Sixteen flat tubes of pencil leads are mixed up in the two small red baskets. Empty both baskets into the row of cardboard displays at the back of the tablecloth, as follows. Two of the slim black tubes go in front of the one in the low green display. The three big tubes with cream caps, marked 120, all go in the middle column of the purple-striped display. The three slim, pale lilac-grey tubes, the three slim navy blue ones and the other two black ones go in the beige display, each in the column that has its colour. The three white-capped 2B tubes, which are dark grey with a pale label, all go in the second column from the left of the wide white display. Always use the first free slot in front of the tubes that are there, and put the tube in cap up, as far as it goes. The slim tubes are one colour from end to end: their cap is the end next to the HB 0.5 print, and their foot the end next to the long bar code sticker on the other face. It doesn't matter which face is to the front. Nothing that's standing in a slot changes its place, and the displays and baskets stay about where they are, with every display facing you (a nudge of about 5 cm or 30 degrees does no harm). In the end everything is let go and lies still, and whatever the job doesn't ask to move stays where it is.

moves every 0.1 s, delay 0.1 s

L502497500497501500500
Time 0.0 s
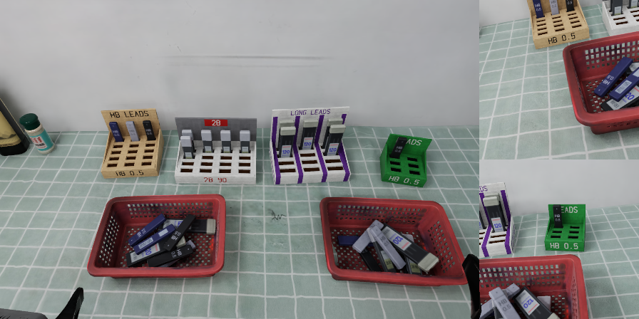C547 R579596296504526596600506494100 L433601292500538593598518493100

L504493501495502500500
L511480508484506500460
L518468515475509499460
L528466532467512499460
L521479528476509499466
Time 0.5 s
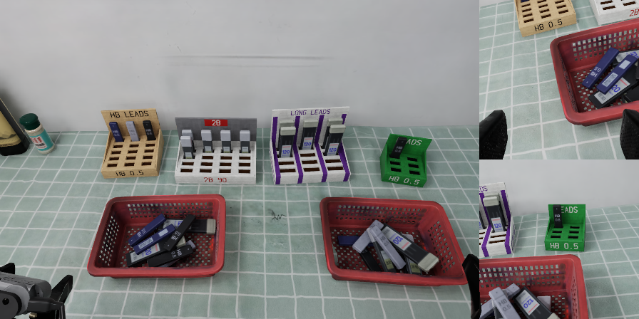C547 R579596296504526596600506494100 L437594295504556583597516484059

L528484536474512498479
L536497545470513498493
L543504556465514500500
L547520557467513501500
L547531553468512501500
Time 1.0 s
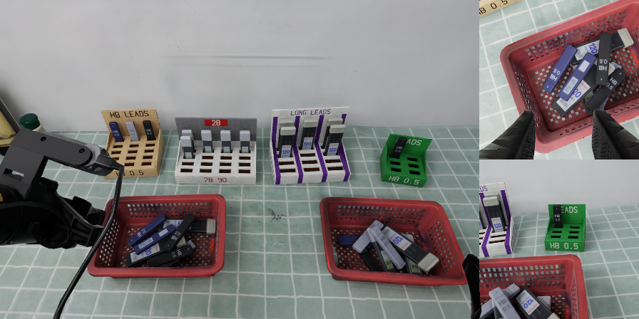C547 R579596296504526596600506494100 L450591313516585550592504462032

L545541543472510501500
L542545536474510501500
L535544524480507501500
L529540515485505500500
L520533507491503500500
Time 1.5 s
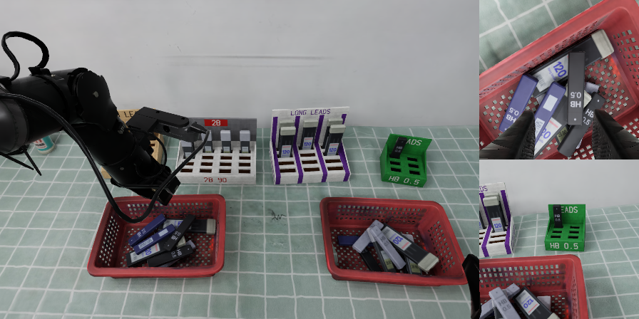C547 R579596296504526596600506494100 L465608331518598513587491451032

L515528503495502499500
L511519501
L509513502
L507507500
L506505499
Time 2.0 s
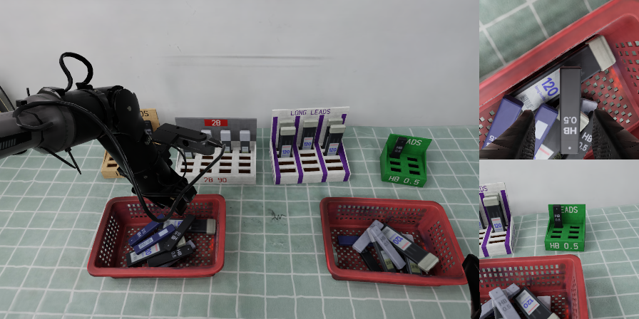C547 R579596296504526596600506494100 L468617332518598507586488450032

L505503499
L505503499
L505502498
L505502498
L504502499
L502502499
hold
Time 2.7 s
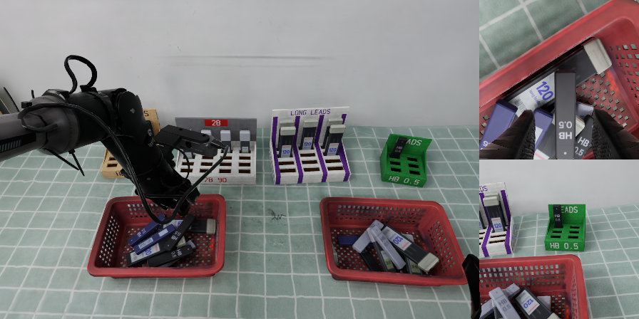C547 R579596296504526596600506494100 L470618332518598506586487450032

hold
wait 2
L500502501499499503495
L501504502498498506495
L502513504499498505500
L503519506500498504500
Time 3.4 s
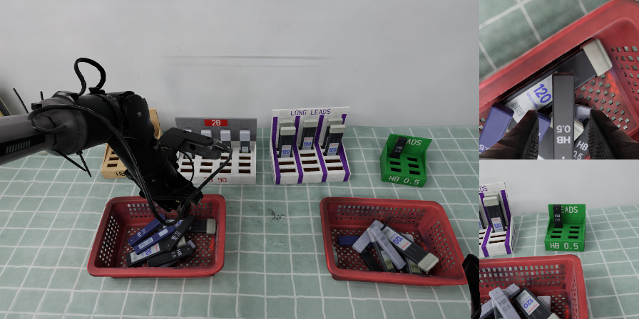C547 R579596296504526596600506494100 L471620332516599505586489450028

L505519505501499501500
L506516504501500499500
L504512502
L503509501
L502508501
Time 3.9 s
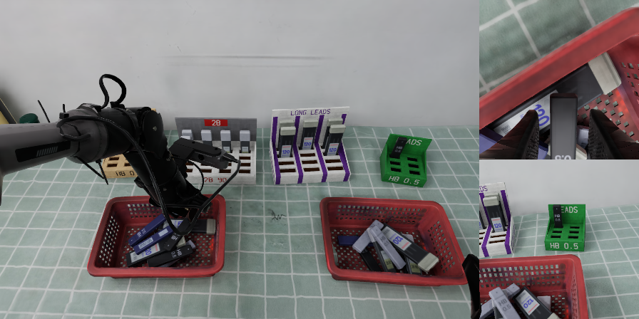C547 R579596296504526596600506494100 L472627333515599505586490451027

L501507501
L501508501
L501508501
L501508501
L501508500
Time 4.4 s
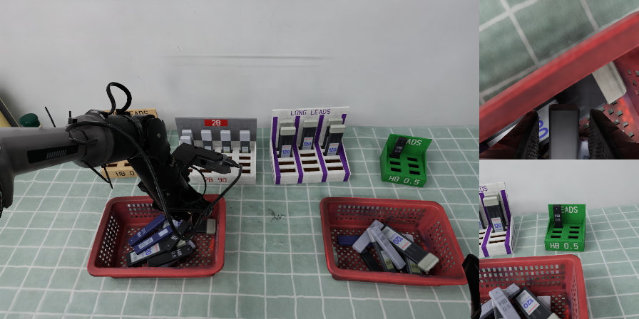C547 R579596296504526596600506494100 L473630333515599505586489451027

L501507500
L501506501
L501504502
L500502503
L500501503501500500473
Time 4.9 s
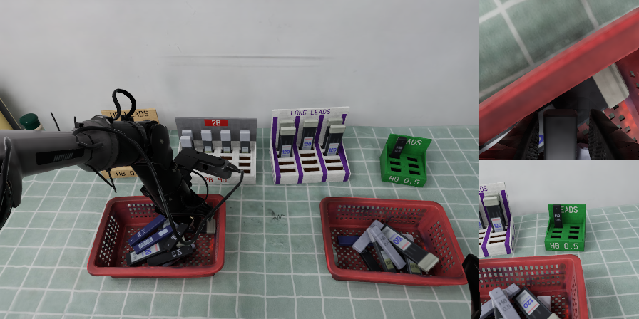C547 R579596296504526596600506494100 L474633333515599505586489451027

L500500503501500500473
L500500502501500500484
L499500502500500500484
L499500501500500500484
L500497501
L500494502501500500490
L498486501501499501490
L495479499499499502490
L497468500500499501490
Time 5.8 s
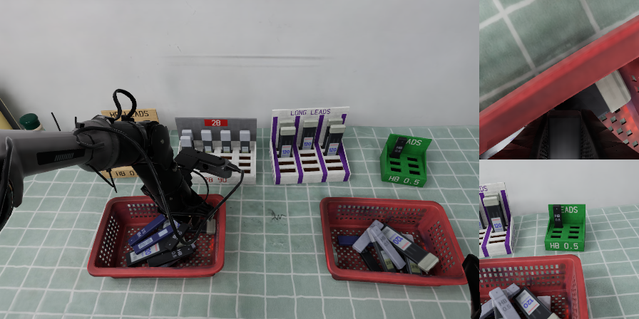C547 R579596296504526596600506494100 L474632334515599506586490451017

L499461500
L499464500
L498469500500499500490
L497480499
L497488499
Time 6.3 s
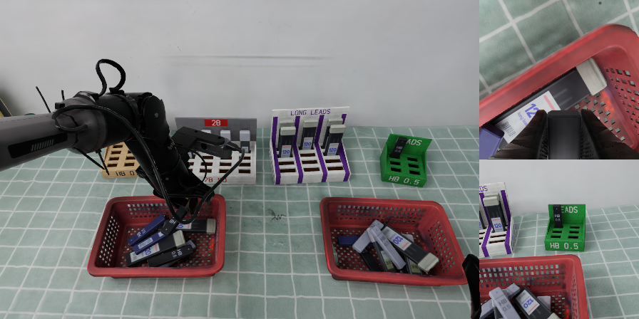C547 R579596296504526596600506494100 L474621334515599506586490450017

L497493499
L497494500
L497494500
L496494500
L497495500
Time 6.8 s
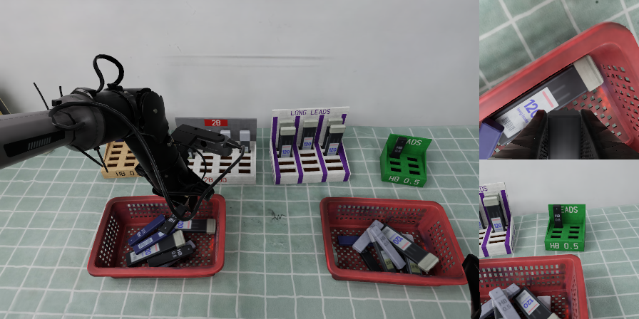C547 R579596296504526596600506494100 L474619334515599506586490451017

L499496500
L499498501
hold
hold
hold
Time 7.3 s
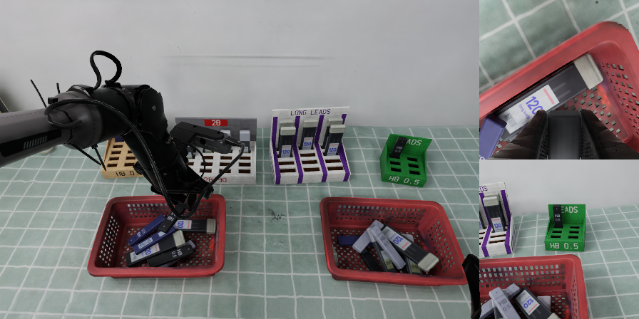C547 R579596296504526596600506494100 L474618334515599506587490451017

hold
R498499500499498497500 L505498500501497498490
R496499500497496494500 L511496500501494497490
R490496501492487480460 L530488499502480491490
R485493501488480468460 L549481498503468485490
R482491502487473456460 L566471494502457477490
R483492503487470450473 L573465491500451471490
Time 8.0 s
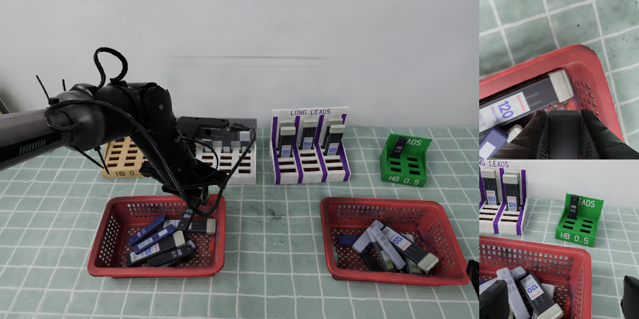C547 R575595296495535594598485510060 L482613334521597513595483473017

R485493505488468447487 L571462487495451467490
R488493506489467446500 L568461484492453466490
R488493509492465446500 L552469485492463471490
R488493510493463446500 L539476487492472477490
R486493513495462447500 L522488493495485486490
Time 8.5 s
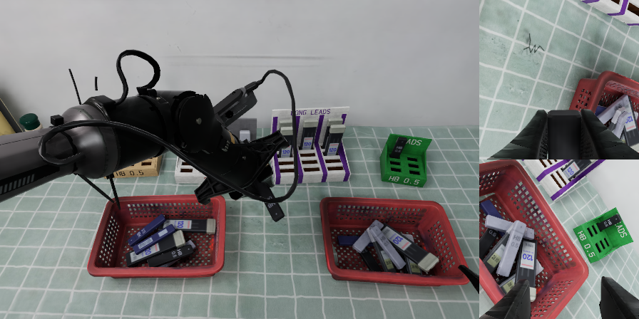C547 R570593297488556582549431554040 L508598330544585529579448533017

R484493514496461449500 L512495496498492492490
R481493517498462449500 L506499498500497497490
R480493518500462448500 L505500498
R477491521503462448500 L504500499
R475490522505462448500 L504500499
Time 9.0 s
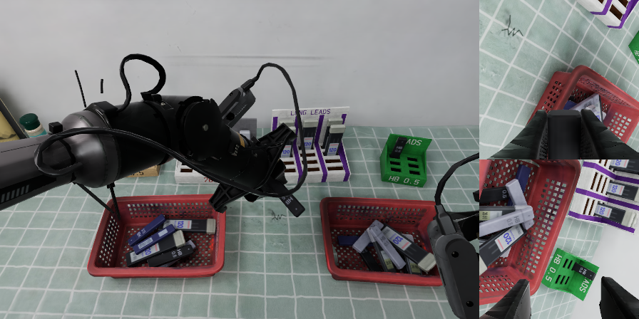C547 R563590303488567573468428561040 L512596329547583531571444543017

R469490522507462449500 L503500500
R465489521509462449500
R458489519512462450500
R453489517514461450500
R445490513516462451500
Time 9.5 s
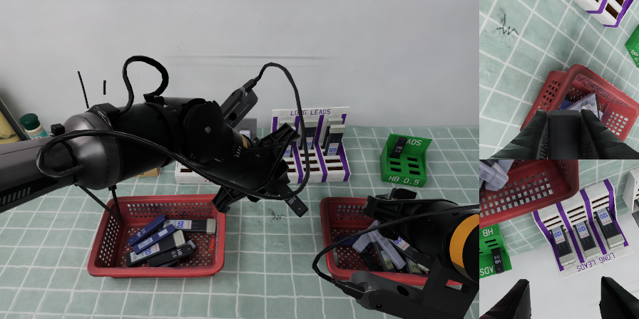C547 R548585312494566575406471518040 L513596329548582532570442542017

R440491509518462451500
R437491503520463454500
R435492498521464457500
R448494495518472467500
R461494495515480476500
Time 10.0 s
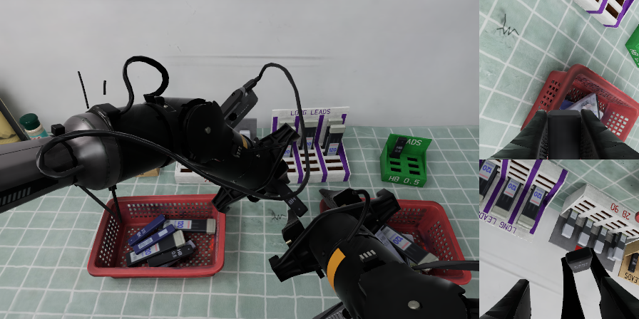C547 R517584313485552584418541460040 L513596329548582532570442542017

R480494498510489486500
R492494502507496493500
R499494503505499497500
R500495504504500498500
R501495503503501498500
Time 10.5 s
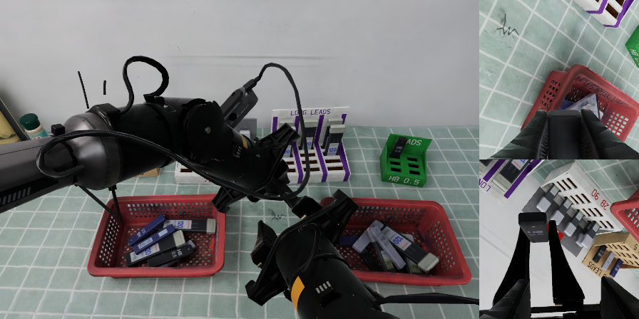C547 R509584311480547586432556453040 L513596329548582532570443542017

R502496503502501498500
R501497503
R500497502
R500498501
hold
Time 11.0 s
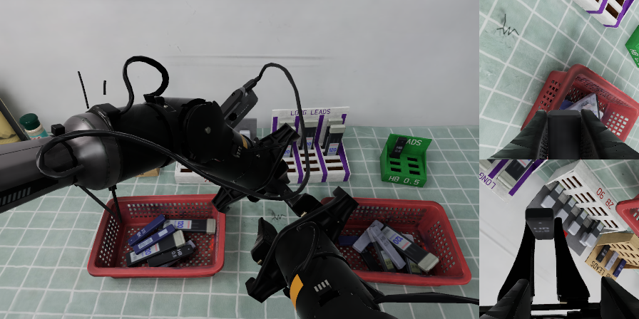C547 R509583312481546587433558455040 L513596329548582532570443542017

hold
hold
R505500503501500504500
R510500505503500507500
R514510509502500506500
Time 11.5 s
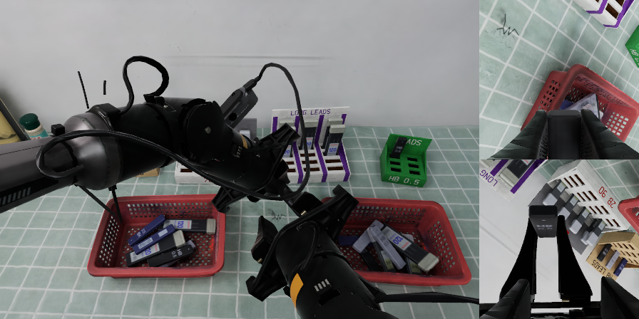C547 R509582312481545587433559455040 L513596329548582532570443542017

R514519510501500504500
R513525511
R513527510
R510525508
R507521505497499500500
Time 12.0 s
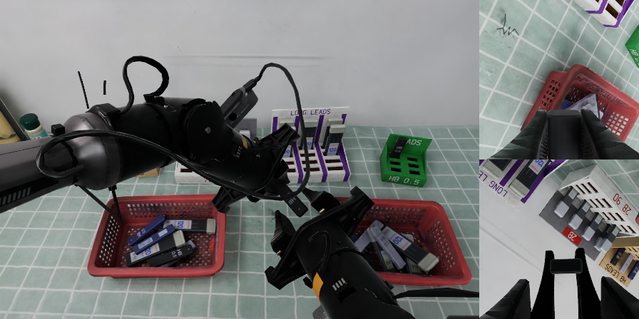C547 R515587317480540589430558458040 L513596329548582532570443542017

R504514502497499500500
R503511500497499500500
R503506500499500499500
R503501501501500498500
R504502500500500498460
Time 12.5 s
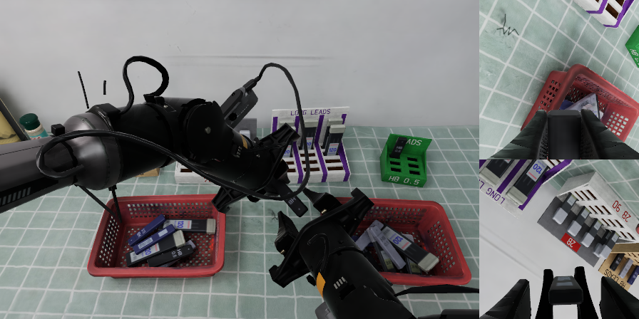C547 R516590319479540589430557458040 L513596329548582532570443542017

R504502500500501498460
R504502500500501499475
R504502500500501499483
R504502500500501499483
R504502500500501499483
R504502500
R503502500
R503502500 L498502497498501500520
R503502500 L497503494497501501520
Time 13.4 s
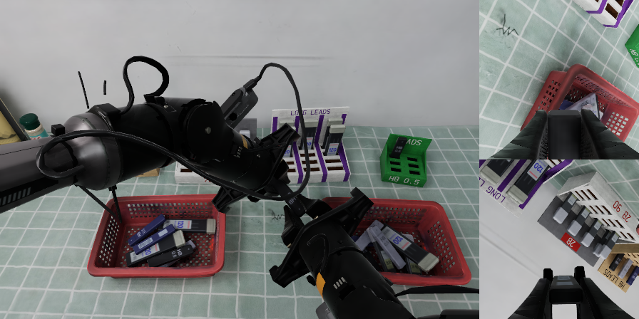C547 R516590319479540589431558458017 L513596329548582532570442542019

R503502500 L487496494499504504515
L478488494502506506500
L470488499507513511500
R500501501499501502490 L464493505510519514500
R506503507496508508490 L454509509511532523500
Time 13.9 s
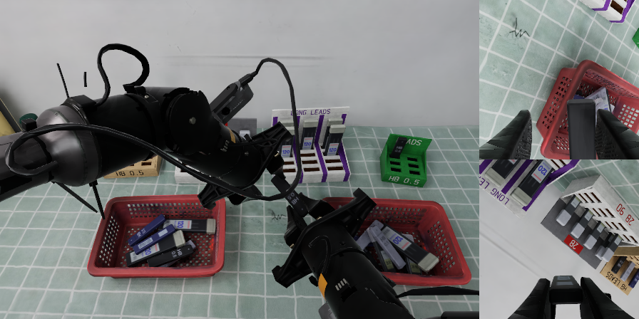C547 R517590319480540590431559459017 L507593327545584530578446533036

R512504513493515515490 L447521512513543529500
R521505522490528527490 L442526511511552531490
R526505528488536537490 L439529510509556532490
R529507529489542543490 L438528505505558529494
R530508528490544545490 L437526502502559526500
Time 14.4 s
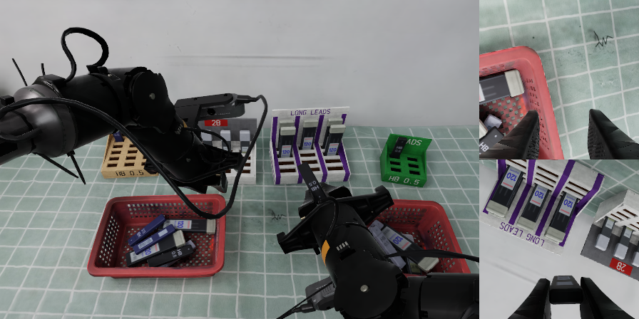C547 R528593327499546589408534482017 L485602331527594520593480470026

R529509526493545546490 L443523498499554520500
R528509524495546546490 L449520496496549516500
R526509523497546546490 L466520496496534510500
R525509522499547546490 L480522497497522506500
R523508521501547545490 L492522498498511503500
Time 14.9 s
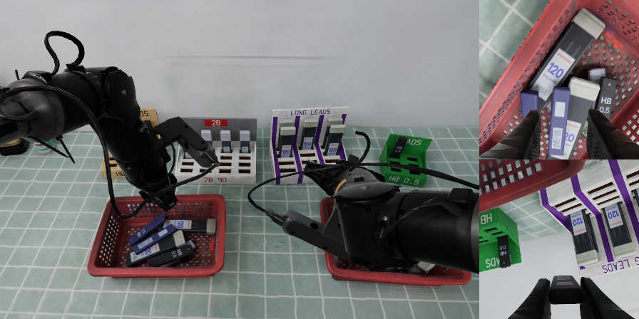C547 R545598336525561575414478546017 L465611330512599506557498418026

R521507521503548545490 L498523497498505501500
R520506521505548544490 L500516499
R519505522507549543490 L500510500
R518503523508550543490 L500504499
R517501525510550542490 L500503499
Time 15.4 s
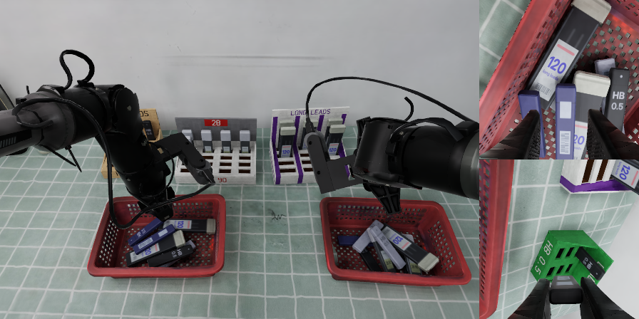C547 R557604342534575557478448582017 L464618330511599503552497415026

R517499526511550541490 L501502498
R517498527512551541490 L501502498
R518495529513551540490 L500502498
R519494531513551540490 L501502499
R520491532514551539490
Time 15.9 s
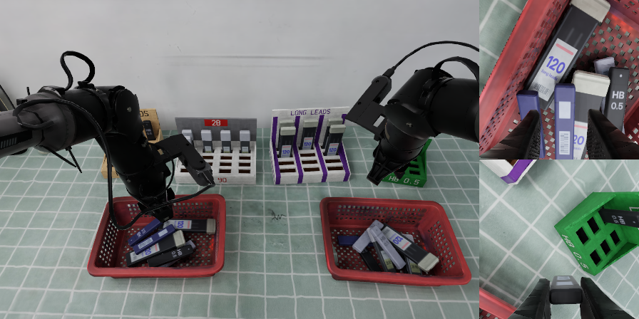C547 R567607349528587540570453554017 L464618329511599503552497415026

R522489534515551538490
R521488532514546534490
R519488530513541530490
R514497524511528522490
R510506520509518515490
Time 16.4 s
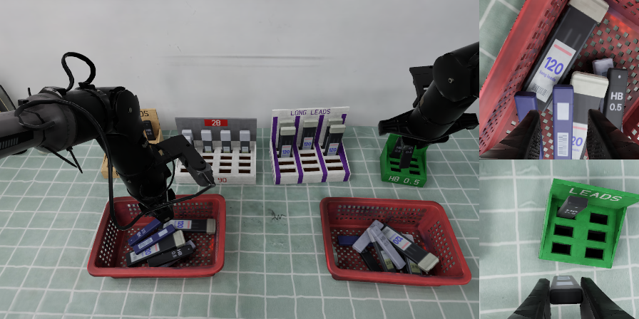C547 R576607359514592536599489489017 L464618329511599503552496415026

R505512516508509508490
R503515511506504504490
R500510508505502502490
R500502508505500501490
R499496509505500501490
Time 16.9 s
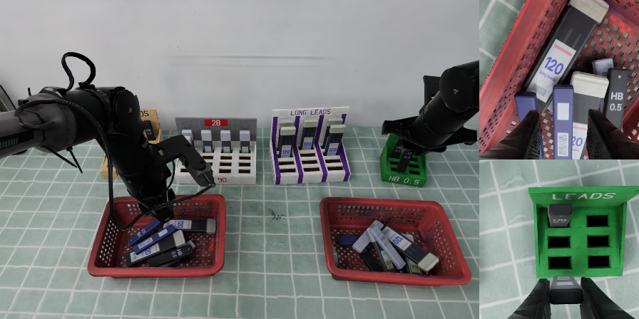C547 R578614361511592537597498477017 L464618329511599503552496415026

R500494509505500501490
R500494508504500501490
R499494508504500501490
R499495507504500501490
R499495505503500501490
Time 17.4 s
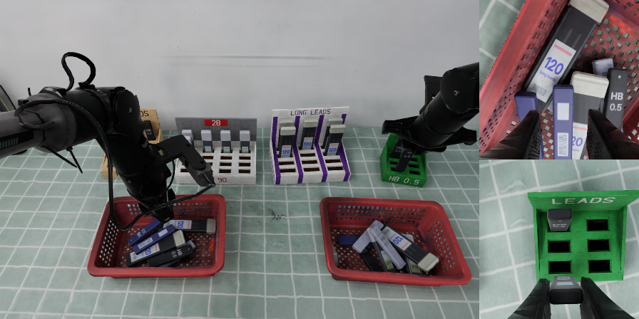C547 R578613363510591539597499477017 L464618329511599503552496415026

R499496503
R499497502
R499498501
R499498501
R500498501
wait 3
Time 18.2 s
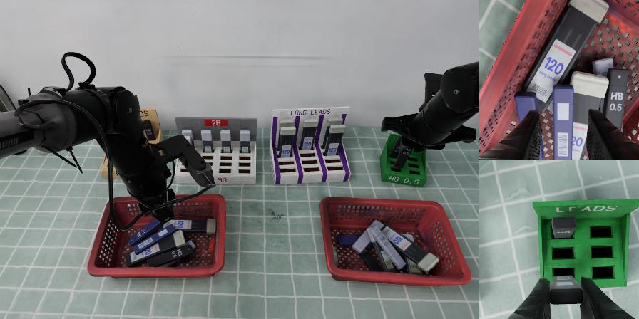C547 R578613364510591541597500477017 L464618329511599503552496415026

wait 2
R501499501499499498490 L490501495501500501500
R503498502498498497490 L480503489503499502500
R504499508497498498490 L482515487502498501500
R506501512496498497490 L489524489
R507504512498498497490 L497525494
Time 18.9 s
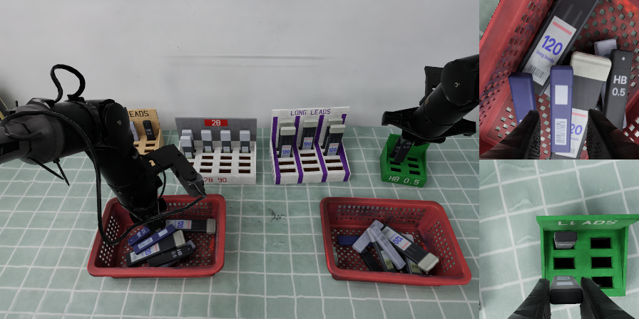C547 R578611366510590542597500477017 L460621326510599503553497415026

R507507510500497496490 L503522497
R505512503500499498490 L503517499
R503514500499501499490 L503513499
R502513499 L502510498
R502512497 L502510497
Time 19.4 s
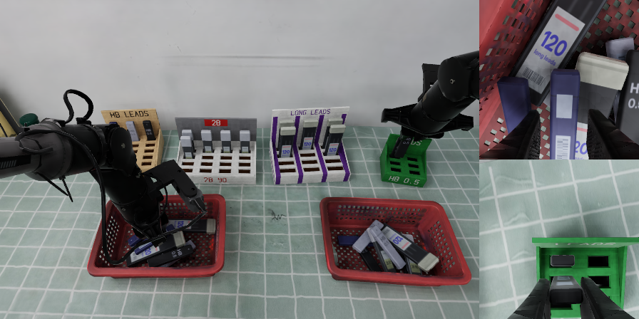C547 R580612370511590542598498478017 L460629326510599505554499416026

R500511497498501500490 L502510497
R497509497499501502490 L502510497
R498508497 L502507497
R498508497 L502505497
R499507497 L500504497499502501500
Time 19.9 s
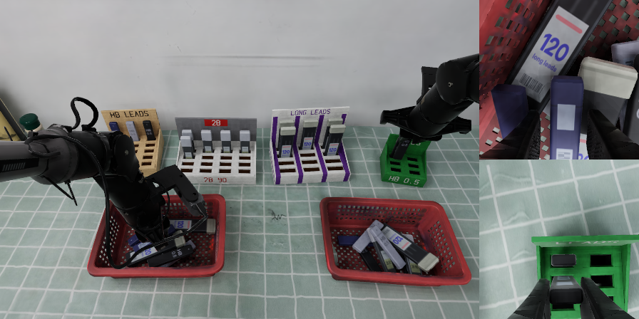C547 R580613370511590542597499477017 L460632326510599506554499416026

R500507497 L498503497499503502500
R500508496 L498503497499503502475
R500509497 L498502497500503502475
R500510497 L501499498500501500484
R500511499 L504496499500500499484
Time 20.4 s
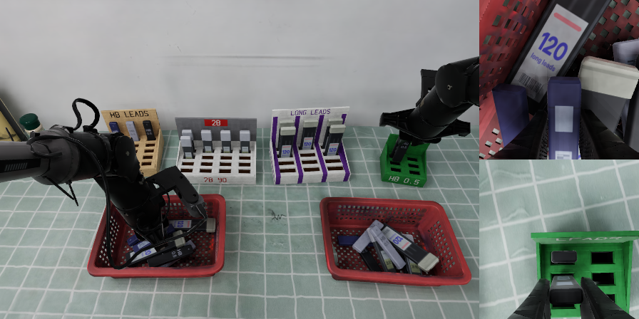C547 R580615369510590542597499477017 L460633326510599505554499416017

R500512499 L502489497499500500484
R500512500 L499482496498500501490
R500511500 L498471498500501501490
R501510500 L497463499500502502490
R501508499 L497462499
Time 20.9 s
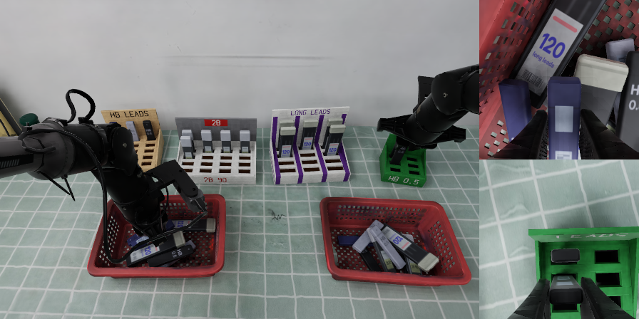C547 R579618370510590541597500477017 L460627326510599505553499415016

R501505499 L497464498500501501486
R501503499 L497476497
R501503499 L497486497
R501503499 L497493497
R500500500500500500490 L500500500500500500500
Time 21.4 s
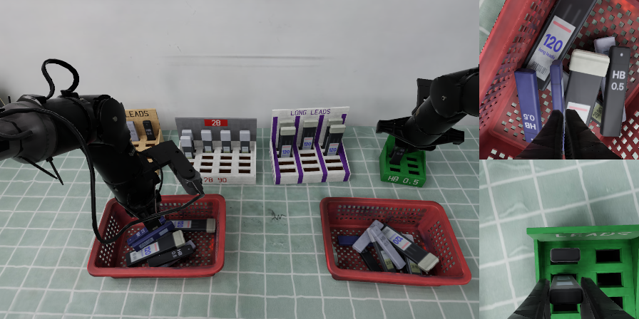C547 R579619369510591541597501476017 L460618326510599505552499414000

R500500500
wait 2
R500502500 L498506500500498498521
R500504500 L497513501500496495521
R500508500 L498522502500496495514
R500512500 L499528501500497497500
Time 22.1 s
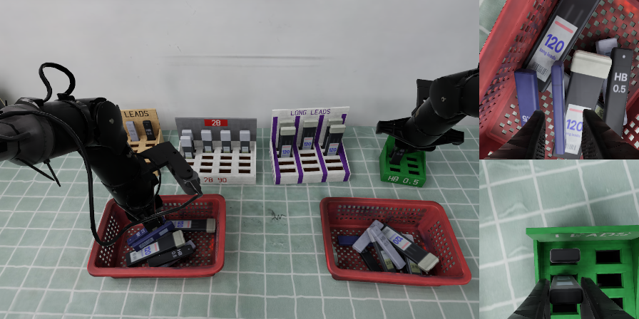C547 R579620370510590542597501477017 L460620327513599506554498416020

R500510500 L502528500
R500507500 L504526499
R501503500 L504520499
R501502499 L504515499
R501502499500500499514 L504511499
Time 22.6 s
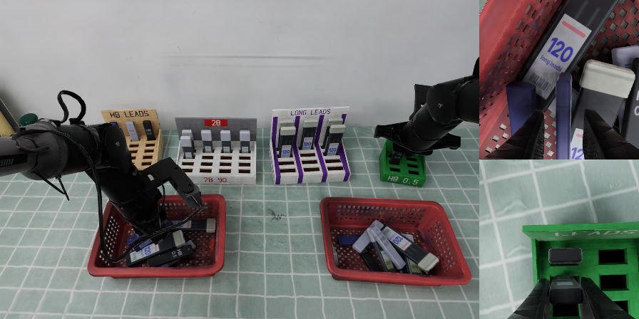C547 R579622370509590542597501476017 L460630327514599506557497418021

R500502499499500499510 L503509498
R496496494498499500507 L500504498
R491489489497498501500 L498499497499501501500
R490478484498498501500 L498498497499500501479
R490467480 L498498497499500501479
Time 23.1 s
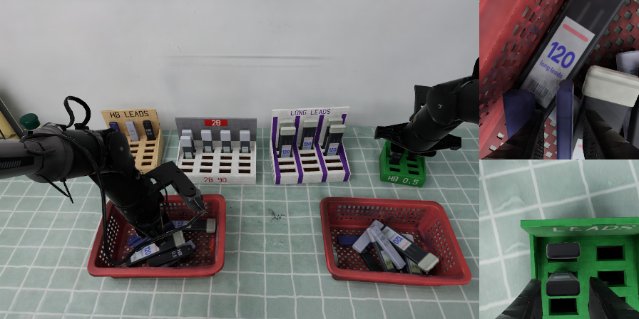C547 R579622368510591541597500477027 L460632327514599507556497417014

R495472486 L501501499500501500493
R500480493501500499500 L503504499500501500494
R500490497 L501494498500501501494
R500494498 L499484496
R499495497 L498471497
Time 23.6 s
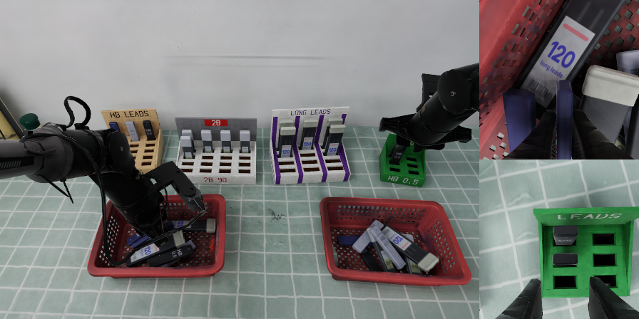C547 R578614365509590542597501477027 L460631327514599507556497417007

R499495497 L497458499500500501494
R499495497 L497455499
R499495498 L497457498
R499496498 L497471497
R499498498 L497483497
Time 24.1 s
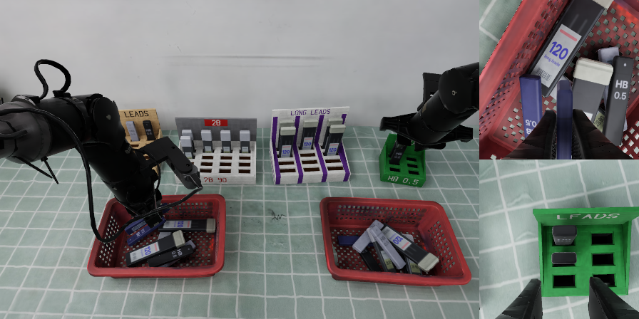C547 R578613365509590542597500477027 L460617328514599507556498417007

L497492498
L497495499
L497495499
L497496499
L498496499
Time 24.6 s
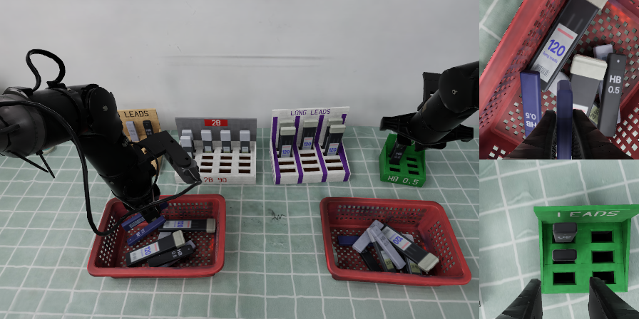C547 R578613365510590542597500477027 L460615327514599506556498417007

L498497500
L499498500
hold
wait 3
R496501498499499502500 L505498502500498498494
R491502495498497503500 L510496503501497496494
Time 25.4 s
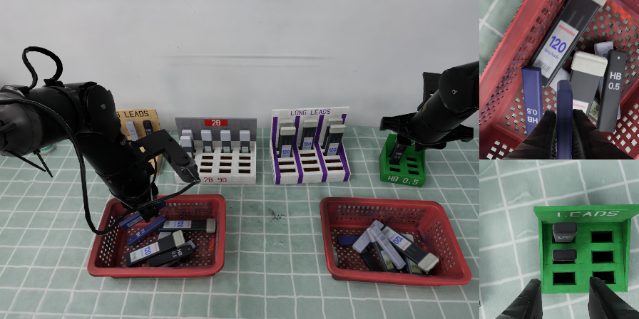C547 R578613365510590542597500477027 L460614327513599507556498417007

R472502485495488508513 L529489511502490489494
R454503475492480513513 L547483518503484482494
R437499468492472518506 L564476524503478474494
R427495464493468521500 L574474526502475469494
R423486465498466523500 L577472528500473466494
